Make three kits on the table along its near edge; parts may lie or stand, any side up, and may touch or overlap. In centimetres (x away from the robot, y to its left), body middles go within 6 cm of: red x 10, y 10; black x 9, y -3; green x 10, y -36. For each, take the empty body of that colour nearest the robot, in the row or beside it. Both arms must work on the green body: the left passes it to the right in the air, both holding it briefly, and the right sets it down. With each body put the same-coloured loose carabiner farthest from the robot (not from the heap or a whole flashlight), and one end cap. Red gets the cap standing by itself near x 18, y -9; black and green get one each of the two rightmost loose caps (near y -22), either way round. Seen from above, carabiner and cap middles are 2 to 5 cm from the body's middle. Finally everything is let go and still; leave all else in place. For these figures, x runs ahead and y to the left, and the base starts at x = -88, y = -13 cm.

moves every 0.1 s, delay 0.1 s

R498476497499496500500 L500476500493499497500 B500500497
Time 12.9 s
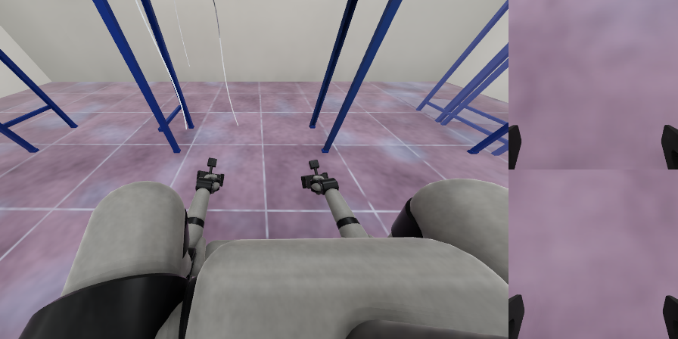C547 R582660382511569572598480504089e576602266 L439656383484565574597524500089e453601268

R498450494498492499500 L501452500486499495500
R499435495499489499500 L500430507487499494500
R499436495499489498500 L499429508487499494500
R499441492498490498500 L501437503485499494500
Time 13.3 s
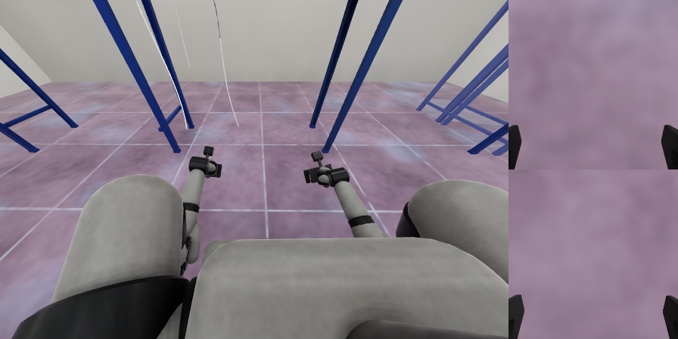C547 R579638379501572570596481518089e584599264 L439635382488581557599515499089e449594276

R501440492498490498500 L501438502485498494500
R501437494498490499500 L501434504485498494500
R500436494498490498500 L501436507485503492500
R501460497500494498500 L494456501488501496500e476432522
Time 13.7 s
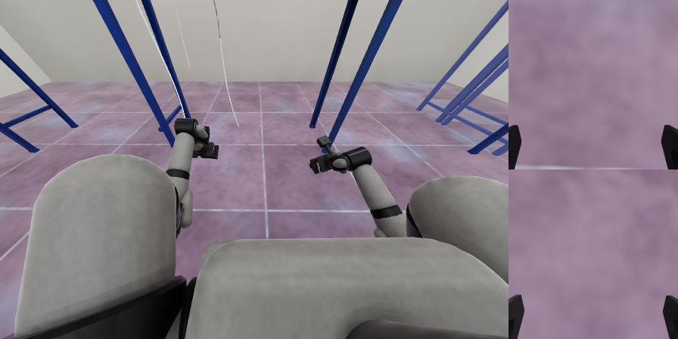C547 R578618376493574567593481531089e593593265 L442617383497591541600505497089e445581289

R501483499 L485465499495495502500e496457508
R500471495498496500500 L493458501492499499500
R500473495498496500500 L503475497491500497500
R500477500 L498473501499497502500
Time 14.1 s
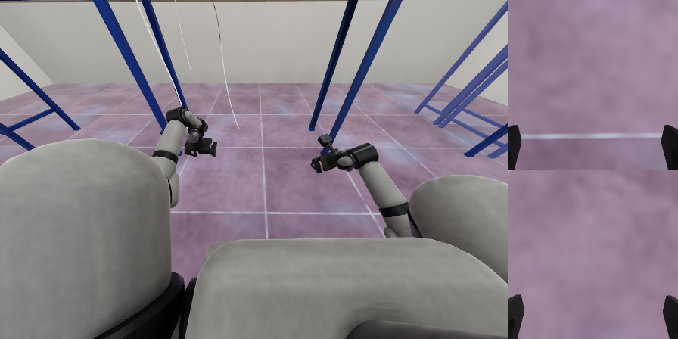C548 R576616367489575565591481538089e595590258 L438614375501596527600500497089e437567288

R499465498500495499500 L499461501494498499500
R501473495498496499500e511459498 L508476495492500497500
R499456496499494499500e517451501 L499450505499501500500
R499465498500496499500 L499462502501499501500
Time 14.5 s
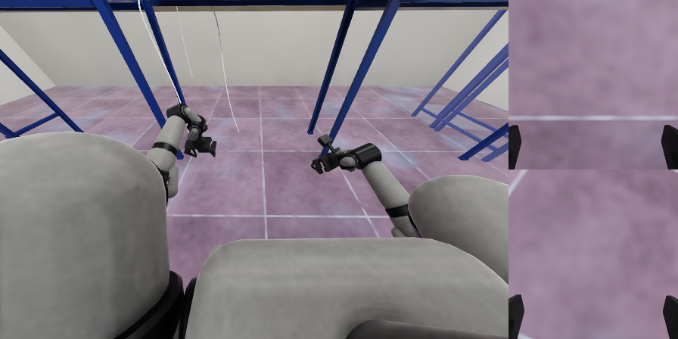C546 R579615376485576563589482543089e603585267 L441612385501597523600499500089e442560301

R499453497499494498500 L500457500499501499500
R498466497499495499500 L499471498499500500500
R499479499 L500481498500499502500
R498466497500495500500 L499467500500500501500
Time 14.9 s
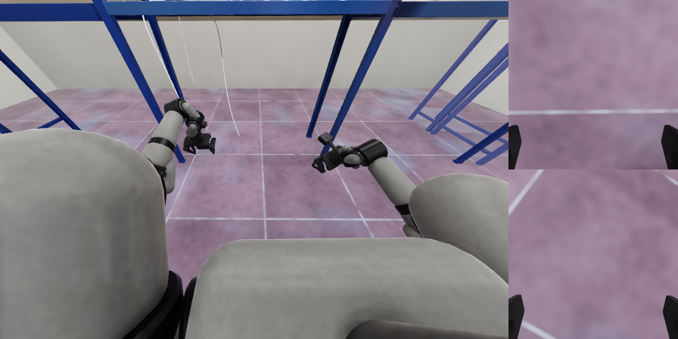C547 R578614370482576562585481548089e606582262 L439610381500597524600500500089e441559296

R500474494498496500500 L506475497499500500500
R499456496499494499500 L501455502500502500500
R499465498500495499500 L499465499500499501500
R499451498500493499500 L499457501499501500500
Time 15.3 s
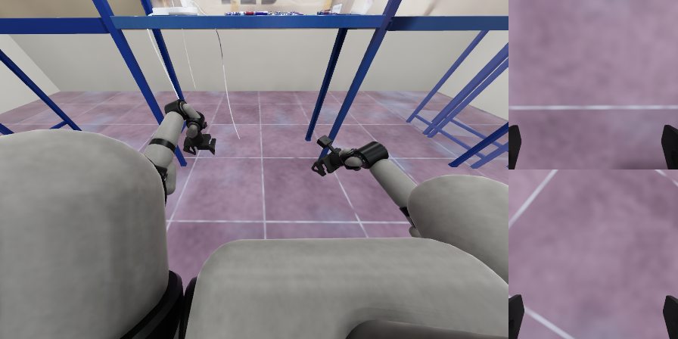C547 R576613370478579558582482554089e607578263 L440609383502597523600498498089e440558298

R499465498500495499500 L499469499500500501500
R500478500 L502480498501499501500
R499465498500496499500 L499468499499500500500
R500473495498496500500 L504477495498499501500
